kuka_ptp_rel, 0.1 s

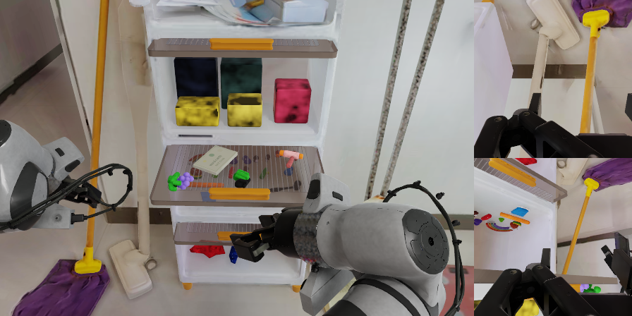R joints 30 -65 36 -153 28 148 4, 181 24 443, 60 56 -57, -69 73 -1, 68. L joints 3 -63 7 -160 2 127 6, 355 435 345, 51 -1 -86, 1 100 0, 89. Camera -322 33 947, 83 2 -56, 3 -100 0

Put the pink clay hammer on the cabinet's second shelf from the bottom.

R: PTP_REL {A1 1.55, A2 0.28, A3 -3.29, A4 0.42, A5 -0.25, A6 -0.21, A7 -3.40}
R: GRIP(67.5)
